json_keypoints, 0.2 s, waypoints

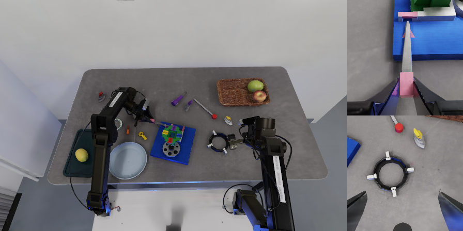R 247 -305 217, 55 10 -83, 18 -98 0, 84. L 445 109 43, -20 -67 -71, -96 27 1, 15. Camera -121 -34 986, 53 2 -85, -1 -100 -3
{"right": {"points": [180.8, -317.3, 316.6, 238.0, -253.9, 217.5, 256.5, -356.5, 217.4]}, "left": {"points": [468.6, 189.6, 128.9, 428.2, 113.7, 43.4, 461.6, 104.4, 42.9]}}

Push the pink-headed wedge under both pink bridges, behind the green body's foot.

{"right": {"points": [180.8, -318.0, 316.5, 237.9, -254.3, 217.3, 256.5, -357.5, 217.1]}, "left": {"points": [468.3, 183.4, 127.0, 435.0, 106.3, 40.7, 454.3, 100.9, 40.4]}}
